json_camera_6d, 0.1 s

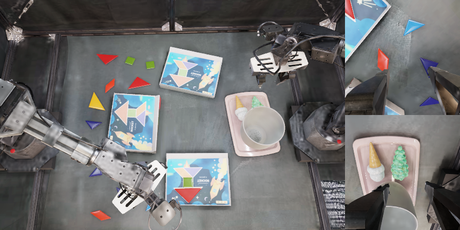R 291 -99 874, 2 39 92, 99 -11 3, 45. L -89 211 823, -3 37 93, -70 65 -28, 51. Camera 918, 0 -37 -93
{"right": {"position": [0.291, -0.099, 0.874], "rotation": [-0.117, -0.914, 0.388, 0.993, -0.114, 0.031], "gripper": 0.045}, "left": {"position": [-0.089, 0.211, 0.823], "rotation": [0.709, 0.662, -0.241, -0.704, 0.653, -0.278], "gripper": 0.051}}

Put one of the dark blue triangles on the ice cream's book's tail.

{"right": {"position": [0.291, -0.099, 0.874], "rotation": [-0.117, -0.914, 0.389, 0.993, -0.115, 0.029], "gripper": 0.045}, "left": {"position": [-0.129, 0.216, 0.824], "rotation": [0.825, 0.530, -0.195, -0.564, 0.763, -0.317], "gripper": 0.051}}
